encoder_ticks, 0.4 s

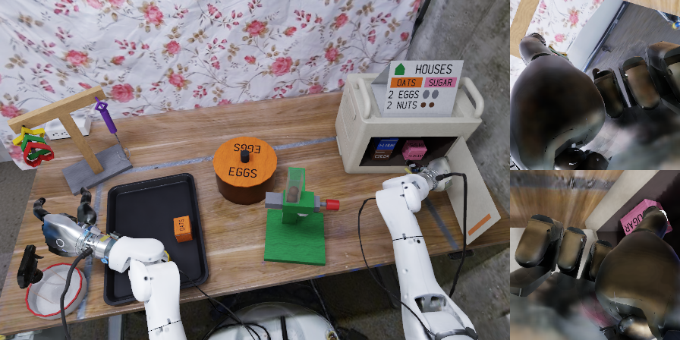R joints -46 -4 6 -96 -31 -66 -25, 589 -520 84, 75 -15 -64, 19 98 -1, 71, tips -6 -131 242, -7 -218 242, 9 -149 145, 31 -153 139, 49 -153 126. L joints 61 -4 -8 -109 31 37 44, 551 492 198, 94 20 -27, -21 98 0, 81, tips -42 127 229, -44 223 226, -17 158 128, 3 162 122, 21 171 111. Camera 48 100 885, 60 -10 -80, -16 -99 0
1525,1997,2118,957,1692,1293,1759,71,-6,-131,242,-7,-218,242,9,-149,145,31,-153,139,49,-153,126,2738,2002,1960,803,2397,2465,2550,81,-42,127,229,-44,223,226,-17,158,128,3,162,122,21,171,111

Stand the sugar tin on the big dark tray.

1599,1992,2122,1072,1705,1336,1743,74,-6,-131,242,-7,-218,242,9,-149,145,31,-153,139,49,-153,126,2738,2002,1960,803,2397,2465,2550,83,-42,127,229,-44,222,226,-17,158,128,3,162,122,21,171,111
